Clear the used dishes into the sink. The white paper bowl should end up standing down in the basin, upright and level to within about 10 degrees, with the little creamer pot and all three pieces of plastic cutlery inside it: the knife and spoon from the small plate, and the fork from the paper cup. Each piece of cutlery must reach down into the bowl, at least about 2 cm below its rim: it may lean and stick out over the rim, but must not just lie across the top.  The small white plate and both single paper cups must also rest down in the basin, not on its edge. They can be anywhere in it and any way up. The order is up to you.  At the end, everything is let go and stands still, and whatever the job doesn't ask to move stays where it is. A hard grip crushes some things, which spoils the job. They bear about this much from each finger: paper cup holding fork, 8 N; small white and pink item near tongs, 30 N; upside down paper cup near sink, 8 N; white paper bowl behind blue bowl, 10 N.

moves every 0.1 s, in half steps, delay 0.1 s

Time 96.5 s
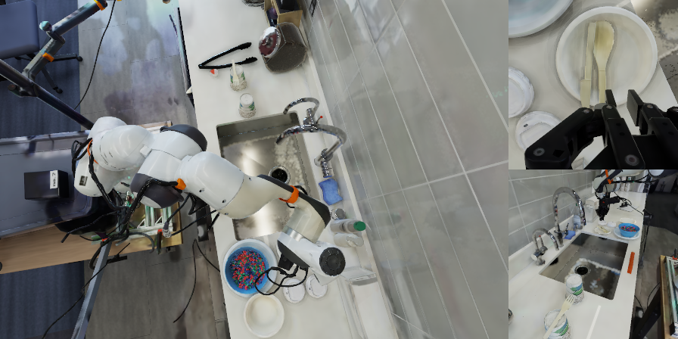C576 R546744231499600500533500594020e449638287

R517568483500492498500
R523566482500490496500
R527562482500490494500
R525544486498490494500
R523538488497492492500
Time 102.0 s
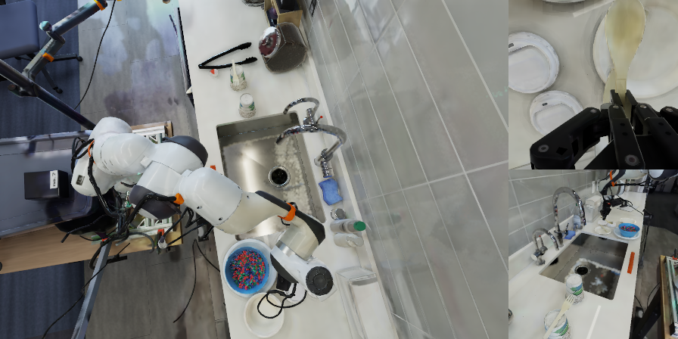C576 R546746214511599499514500599010e447639279

R472474426503482484491
R470476424503482484491
R468476424503482484491
R468478426503482484491
R462480427501480484491
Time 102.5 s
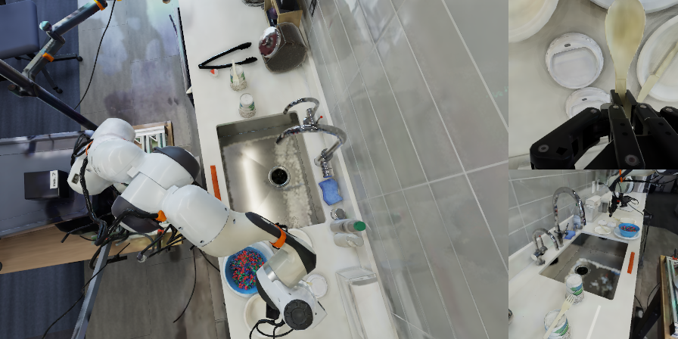C576 R539742198520598501503498600010e441636271

R456484429501480484491
R455486433501482484491
R449494436503482484491
R447500436503482484491
R445506438501484486491
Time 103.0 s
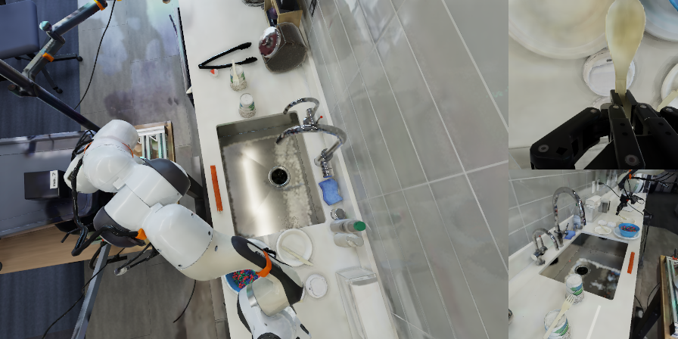C576 R529740184528596504490499600010e435634264

R451520444501484486491
R460530453501486486491
R473532464501488488491
R488540477501492490491
R503544484499494492491
